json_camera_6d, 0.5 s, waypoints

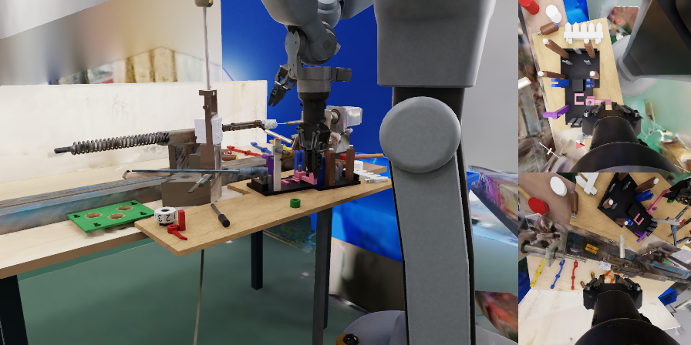R 42 -212 1217, -49 83 28, -45 3 -89, 28. L 128 2 948, 3 97 26, 47 22 -86, 18. Camera 307, 0 -97 -25
{"right": {"position": [0.042, -0.212, 1.217], "rotation": [0.747, 0.561, -0.356, -0.449, 0.031, -0.893], "gripper": 0.028}, "left": {"position": [0.128, 0.002, 0.948], "rotation": [0.883, -0.144, 0.447, 0.469, 0.219, -0.856], "gripper": 0.018}}

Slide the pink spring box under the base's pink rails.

{"right": {"position": [-0.024, -0.204, 1.239], "rotation": [0.668, 0.575, -0.472, -0.617, 0.074, -0.783], "gripper": 0.027}, "left": {"position": [0.126, 0.017, 0.958], "rotation": [0.882, -0.109, 0.458, 0.471, 0.214, -0.856], "gripper": 0.000}}
